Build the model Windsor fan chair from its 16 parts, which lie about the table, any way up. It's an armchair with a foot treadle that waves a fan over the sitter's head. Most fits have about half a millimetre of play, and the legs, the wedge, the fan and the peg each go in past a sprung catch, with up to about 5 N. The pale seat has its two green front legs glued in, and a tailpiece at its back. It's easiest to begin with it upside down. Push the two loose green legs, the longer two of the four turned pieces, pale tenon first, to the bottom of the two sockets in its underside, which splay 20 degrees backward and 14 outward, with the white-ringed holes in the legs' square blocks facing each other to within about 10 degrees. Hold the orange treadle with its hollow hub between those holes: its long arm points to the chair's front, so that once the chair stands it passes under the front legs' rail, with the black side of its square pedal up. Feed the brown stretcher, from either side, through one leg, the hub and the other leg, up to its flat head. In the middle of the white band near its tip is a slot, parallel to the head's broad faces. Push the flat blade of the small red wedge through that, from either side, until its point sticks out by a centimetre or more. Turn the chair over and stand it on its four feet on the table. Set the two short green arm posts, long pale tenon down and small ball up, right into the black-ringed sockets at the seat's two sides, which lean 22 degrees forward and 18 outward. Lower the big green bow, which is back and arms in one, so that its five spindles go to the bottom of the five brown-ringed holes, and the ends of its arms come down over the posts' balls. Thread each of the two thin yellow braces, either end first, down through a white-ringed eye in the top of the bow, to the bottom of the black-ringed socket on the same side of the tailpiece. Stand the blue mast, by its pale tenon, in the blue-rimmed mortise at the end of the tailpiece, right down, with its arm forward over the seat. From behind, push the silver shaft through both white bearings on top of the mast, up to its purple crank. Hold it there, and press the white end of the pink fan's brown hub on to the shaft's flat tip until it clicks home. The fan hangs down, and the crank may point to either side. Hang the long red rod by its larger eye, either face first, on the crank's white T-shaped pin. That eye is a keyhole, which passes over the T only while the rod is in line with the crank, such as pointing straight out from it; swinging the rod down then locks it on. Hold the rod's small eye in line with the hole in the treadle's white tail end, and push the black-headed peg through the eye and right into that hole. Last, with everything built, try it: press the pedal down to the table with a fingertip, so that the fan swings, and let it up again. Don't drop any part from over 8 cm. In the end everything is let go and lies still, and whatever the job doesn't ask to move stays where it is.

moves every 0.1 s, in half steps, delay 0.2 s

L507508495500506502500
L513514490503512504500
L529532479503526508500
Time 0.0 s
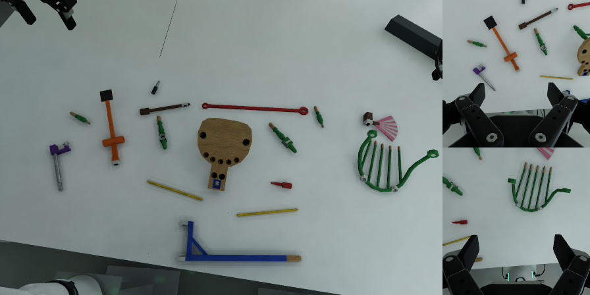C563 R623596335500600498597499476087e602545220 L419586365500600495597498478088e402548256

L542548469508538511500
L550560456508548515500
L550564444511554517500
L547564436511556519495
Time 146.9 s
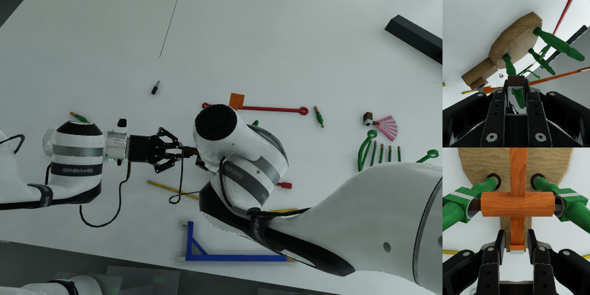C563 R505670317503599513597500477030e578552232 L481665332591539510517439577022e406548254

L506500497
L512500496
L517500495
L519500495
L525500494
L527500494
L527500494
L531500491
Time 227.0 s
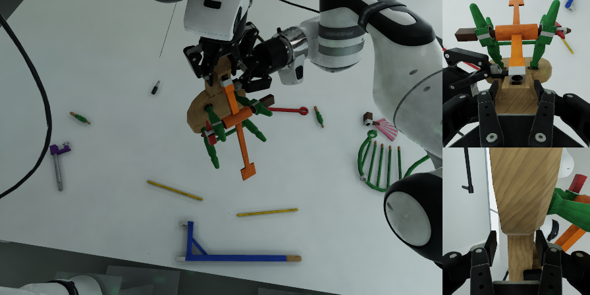C563 R502605347414499450550500414049e588580269 L504598344500600506413502451053e417552261

R492506487
R496506488
R498506490
R499508492
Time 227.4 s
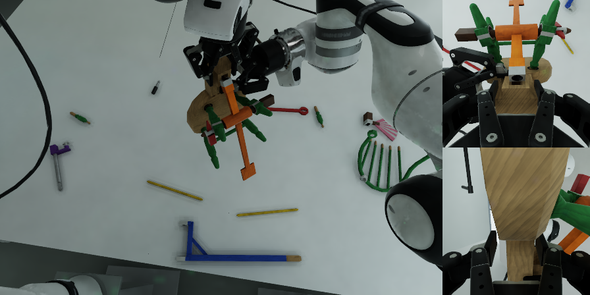C563 R500605345414499450550500414049e588579268 L504598344500600506413502451053e417552261

R499508492
R499506492
R499506494
R501504496
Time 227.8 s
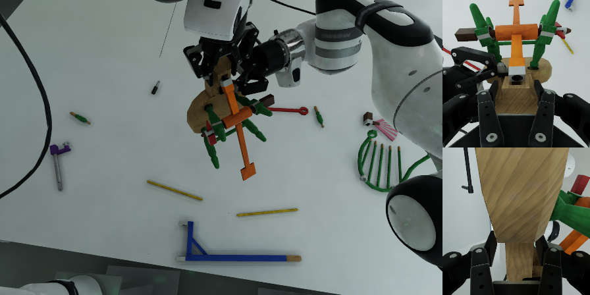C563 R500605345413499450550500413049e588578268 L504598344500600506413502451053e417552261

R502504498
R502504500
hold
hold
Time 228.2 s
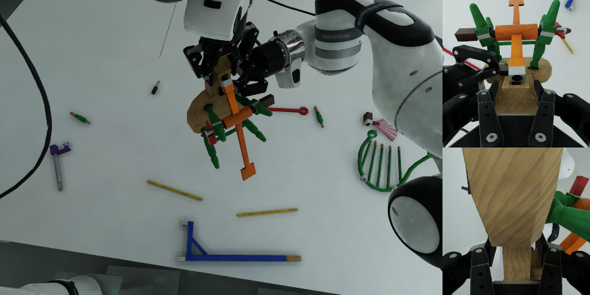C563 R500605344414500450550500414049e588578267 L504598344500600506413502451053e417552261

R502502502500498500460
R502500502500498500460
R502500502500498500460
R502500502500498500467
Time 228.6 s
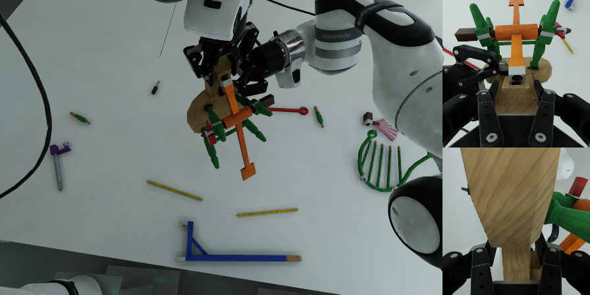C563 R500605344414500450550500414040e588577267 L504598344500600506413502451053e417552261

R500500502500498500473
R500500502500498500473
R500500502500498500473
hold
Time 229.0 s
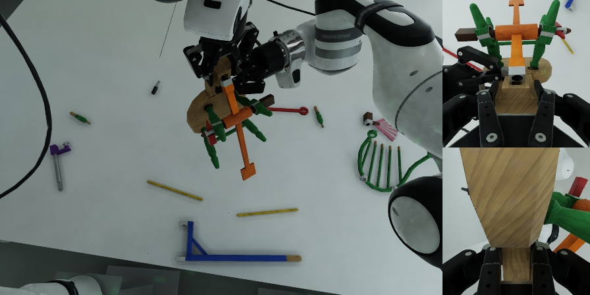C563 R500605344414500450550500414027e588577267 L504598344500600506413503451053e417552261

hold
hold
hold
hold
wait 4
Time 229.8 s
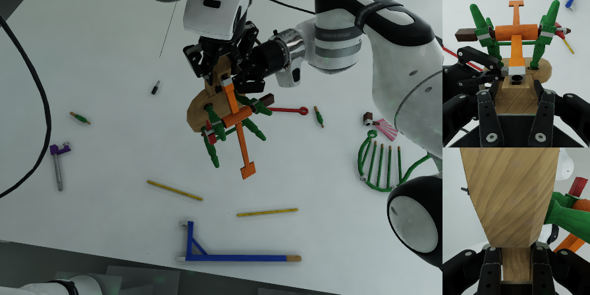C563 R500605344414501449551501414027e588578268 L504598344500600506413503451053e417552261

hold
L502500498500502500516
L502498500500502500516
L502498500500502500516
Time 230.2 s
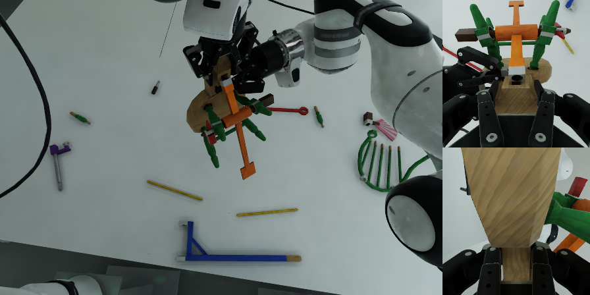C563 R500606344414500449551500414027e587579268 L504598344500600506413503451053e417552261

R502496500 L502498500500502500510
R498484500 L502504500
R498476498 L502510502
R498474498 L502512502
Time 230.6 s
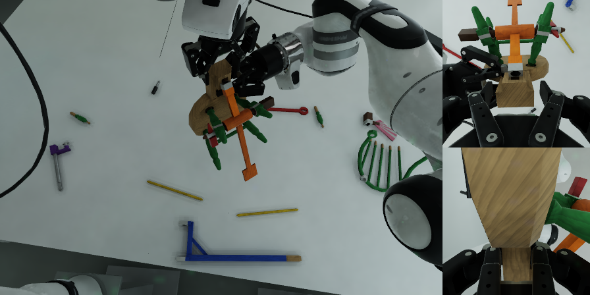C563 R500609344414501449551499414027e587579269 L504597344500600507412503452069e417551260

R498478498 L502512502
R498484498 L502512502
R498488498 L502510502
R498490498 L502508502
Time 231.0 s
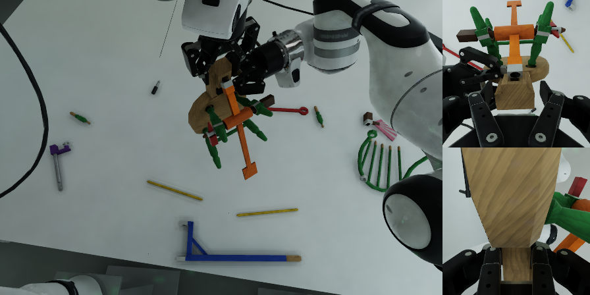C563 R500607344415502448552500415027e587579269 L504597344500600507412503452069e417551260

R498490498
R498494498
L502496498
L502496498
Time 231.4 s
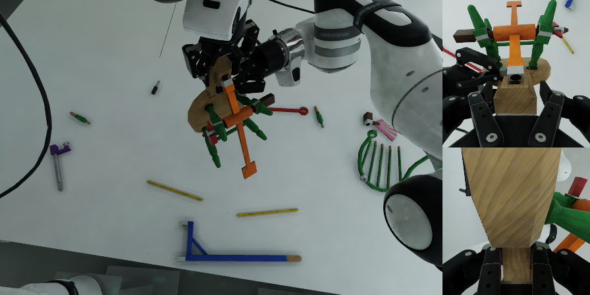C563 R500606345414501448552501414027e587579268 L504599344500600506412502452069e417552261

L502496498
L502496498
L500496500
L500496500
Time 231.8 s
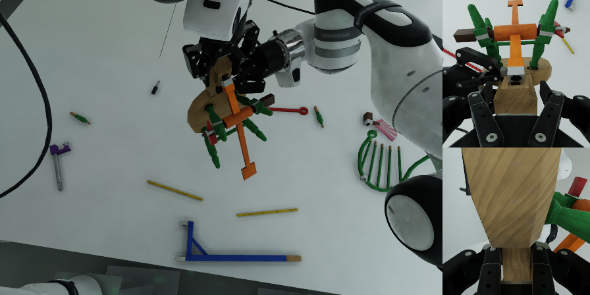C563 R500606344414500449551500414027e588579268 L504599344500600506412502452069e417552261

L500496500
L500496500
R501502504 L498496500
R501502504
R499502504
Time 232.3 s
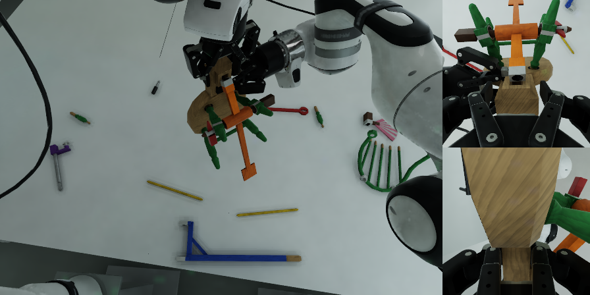C563 R500605344414500449551499414027e588578268 L505598344500600506412503452069e417552261

hold
hold
hold
hold
hold
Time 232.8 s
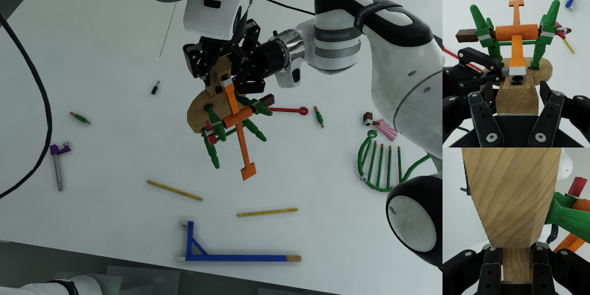C563 R500606344414500449551499414027e588578268 L505598344500600506412503452069e417552261

L498494500
L498490498
L498476498
L499464496
L499448496
L502438498500498500500
L496438499500492500500
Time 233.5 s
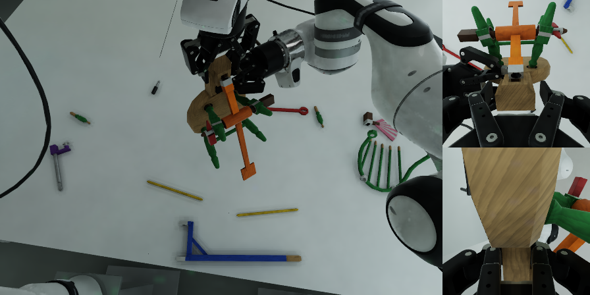C563 R500605344414500449551500414027e588578268 L504596344500600506412503452069e417552261

L488442504500484500500
L473464506500470498500
L459482509500458498500
L444500507500450498500
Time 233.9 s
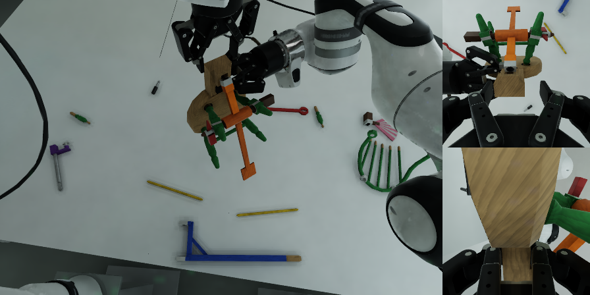C563 R500605344414500449551500414027e588578268 L502585341500600506414503449069e417552261

L431508499498444498500
L422516492498440498500
L417520489500440500500
L417524487502438500500
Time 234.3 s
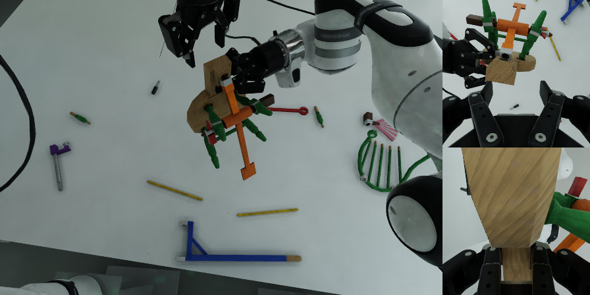C563 R500605344414500449551500414027e588578268 L496582342501600505428504431069e416550258

L417526489504438499500
L419528489504438499500
L419530489504438499500
L420532490502438500500
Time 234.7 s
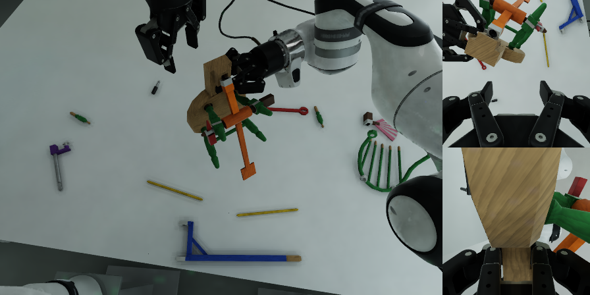C563 R500605344414500449551500414027e588578268 L485583340500600503450503414069e413548250

L420532490502438498500
R502506498504504501490 L422534492502440498500
R501510496509506505490 L422534492504440497500
R504518489517512507490 L428534491504442497500
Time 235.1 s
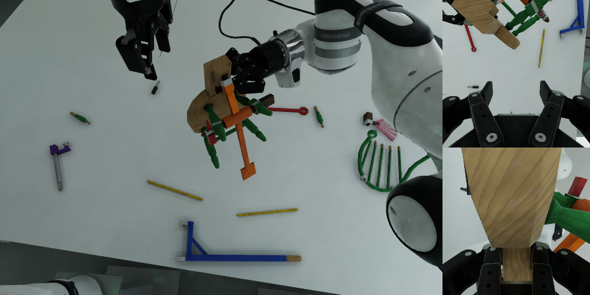C563 R500605344414500449551500414027e588578268 L474585339499600503477502403069e411546241

R505522481520516509490 L436532490504448497500
R506520475520518509490 L446530490504456497500
R506510473513514506490 L462524492504468497500
R507504470511514506490 L471522495504474499500
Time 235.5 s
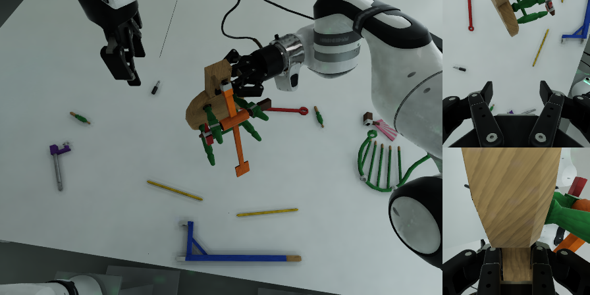C563 R500609345412501453547510412027e588577267 L464588338499600502503502400069e410546234

R506500473511514506490 L475522496504476499500
R504500475511514506490 L475522498504476497500
R504502477511512506490 L476520500504478497500
R504502477511512504490 L476520500502478498500
